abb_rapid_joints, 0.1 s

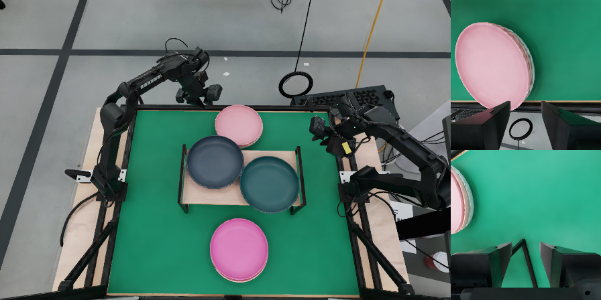R joints -59 59 47 -59 -17 -130, 156 -313 140, 11 41 -91, -26 -87 -42, 35. L joints 49 124 113 -67 23 -29, 305 103 140, -12 -42 -90, 23 87 -44, 35. Camera -276 28 1013, 41 0 -91, 1 -100 0
T_ROB_R: MoveAbsJ [-59.0,59.3,46.7,-59.3,-17.0,-130.1], vmax, fine, tool0;
T_ROB_R: g_MoveTo 34.6;
T_ROB_L: MoveAbsJ [49.1,123.8,113.2,-66.9,23.1,-28.7], vmax, fine, tool0;
T_ROB_L: g_MoveTo 35.4;

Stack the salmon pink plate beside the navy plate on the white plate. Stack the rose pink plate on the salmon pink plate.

Stop;
